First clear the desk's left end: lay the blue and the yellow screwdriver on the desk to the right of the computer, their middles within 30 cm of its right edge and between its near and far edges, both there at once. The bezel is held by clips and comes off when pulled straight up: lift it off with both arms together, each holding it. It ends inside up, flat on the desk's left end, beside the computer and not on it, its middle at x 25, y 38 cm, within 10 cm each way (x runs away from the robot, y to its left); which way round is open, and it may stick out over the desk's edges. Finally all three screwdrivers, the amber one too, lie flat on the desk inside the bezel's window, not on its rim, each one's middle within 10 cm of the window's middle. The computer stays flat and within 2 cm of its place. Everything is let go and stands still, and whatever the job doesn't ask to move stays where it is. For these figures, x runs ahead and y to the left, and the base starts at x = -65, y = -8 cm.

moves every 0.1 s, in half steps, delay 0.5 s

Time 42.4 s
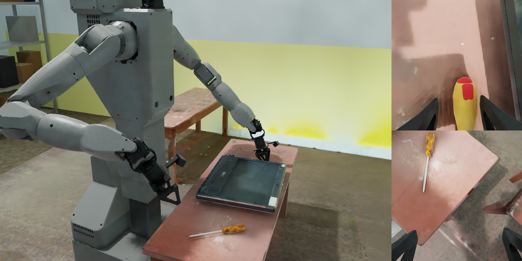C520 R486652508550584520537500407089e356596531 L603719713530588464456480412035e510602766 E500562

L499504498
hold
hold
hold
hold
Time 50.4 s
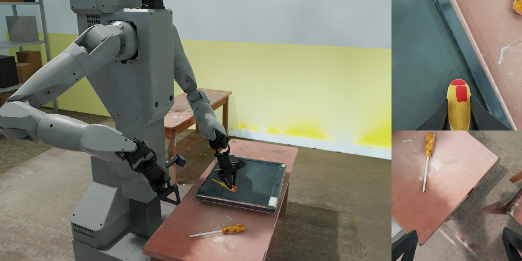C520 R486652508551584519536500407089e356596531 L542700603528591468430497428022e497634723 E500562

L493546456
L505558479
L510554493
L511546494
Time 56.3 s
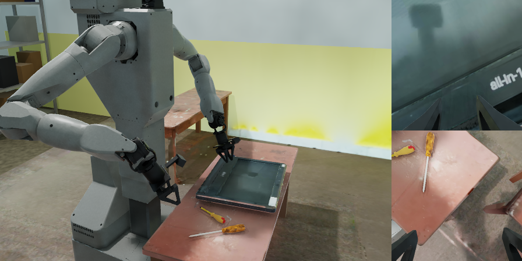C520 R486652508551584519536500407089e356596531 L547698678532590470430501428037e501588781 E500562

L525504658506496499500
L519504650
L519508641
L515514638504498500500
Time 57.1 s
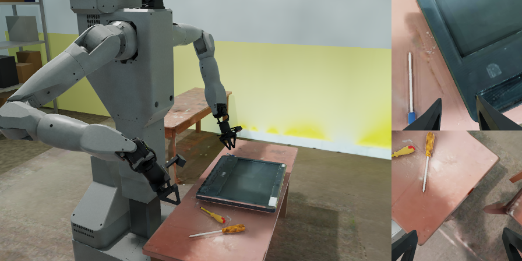C520 R486652508551584519536500407089e356596531 L554698724532590470432500427037e507558790 E500562

L491548514
L494536505
L498518501
L504506498
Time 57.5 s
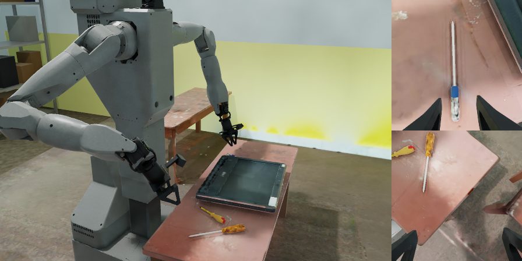C520 R486652508551584519536500407089e356596531 L559704744533590473433503426037e507556790 E500562

L504502500
L504502500
L504502500
hold
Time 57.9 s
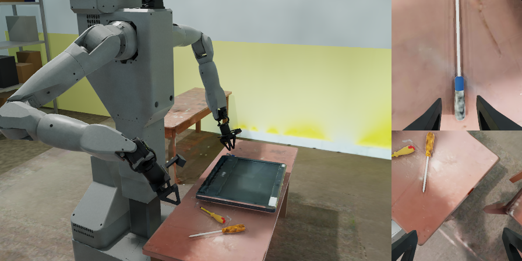C520 R486652508551584519536500407089e356596531 L555711746531591472433500426037e504562790 E500562

hold
hold
hold
L501510497500498500505
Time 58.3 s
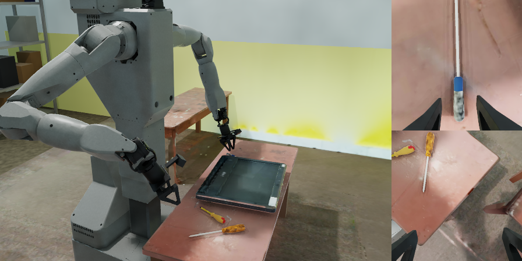C520 R486652508551584519536500407089e356596531 L556711746532591472433501426037e504563790 E500562

L503520496498498501505
L503528496
L499528494
L499524494
L500518496
L502522499
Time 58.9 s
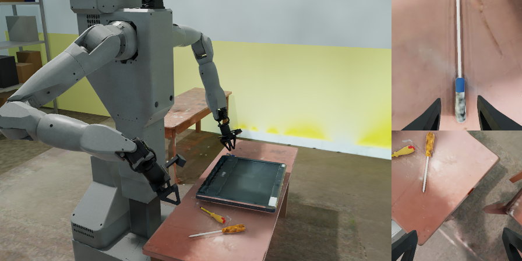C520 R486652508551584519536500407089e356596531 L557712746532591472433501425041e504564790 E500562

L499526498
L499526498
L497520495
L498514496
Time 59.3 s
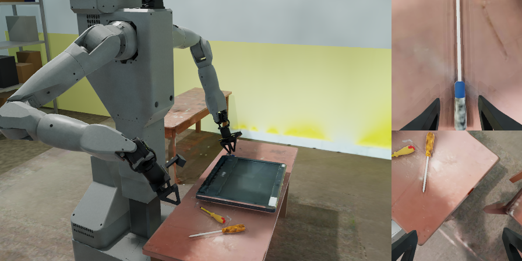C520 R486652508551584519536500407089e356596531 L557716746532590472434500425041e502569789 E500562

L499512498
L499512498
L497512499
L497512499
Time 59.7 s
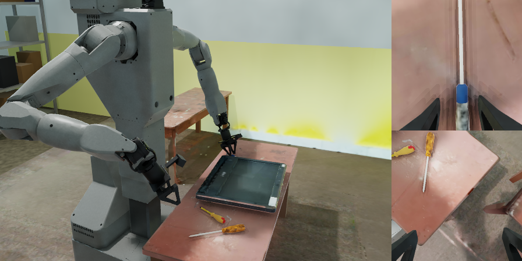C520 R486652508551584519536500407089e356596531 L557720746532590472434500425041e501572788 E500562

L497512499
L499506498
L498502496
L496500497
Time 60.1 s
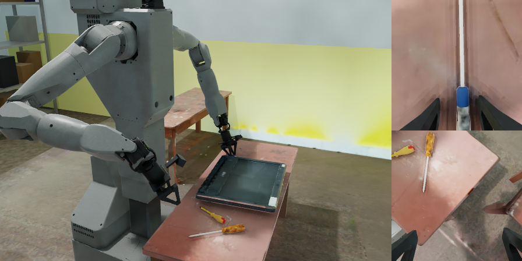C520 R486652508551584519536500407089e356596531 L558721746532590472434500425041e500574788 E500562

L500500500
L500500500
hold
L497502499
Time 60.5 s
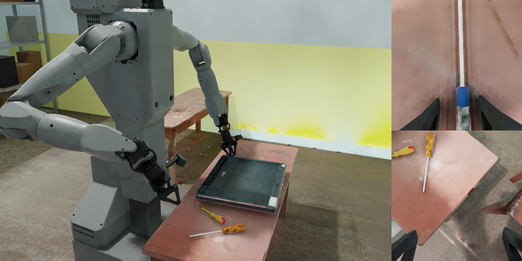C520 R486652508550584520537500407089e356596531 L558721746532590471433500426041e500574788 E500562

L498502501
L496504502
L496504502
L496504502
hold
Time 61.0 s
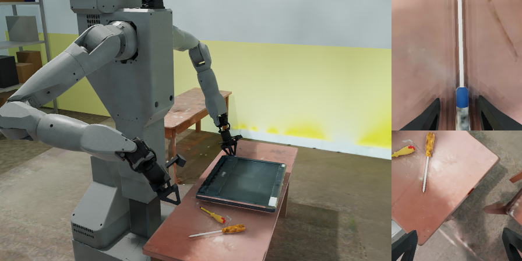C520 R486652508550584520537500407089e356596531 L557721745532590471433500426041e500574788 E500562

hold
L498502501500500500460
L500502500500500500460
L501502502500500500473
L500504500500500500488
L500504500500500500488
L500502500500500500488
hold
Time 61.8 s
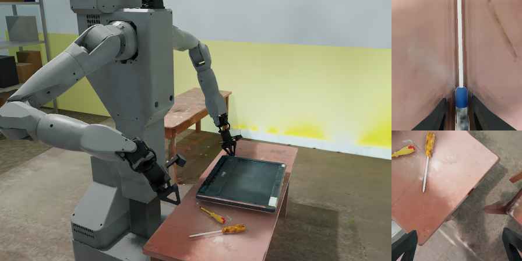C520 R486652508550584520537500407089e356596531 L558720745532590471433500425013e500574788 E500562

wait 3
L502492499
L501480497
L500454496
L499434498
L500420487
L506414477501504497490
